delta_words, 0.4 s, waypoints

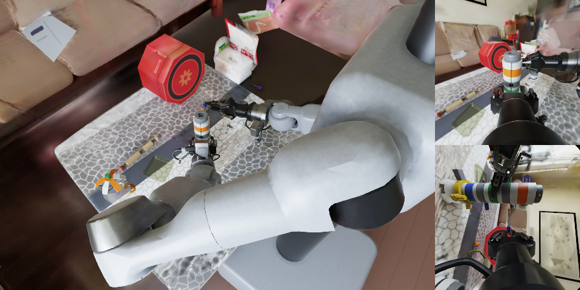R -38 799 758, -90 19 38, -20 -98 1, 12. L -53 837 631, -4 46 89, 100 0 5, 56. Camera 992, 0 82 58, 100 0 0

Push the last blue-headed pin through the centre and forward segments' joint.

R right 2 down 4 near 10 tipaway 0 close 12 L close 41
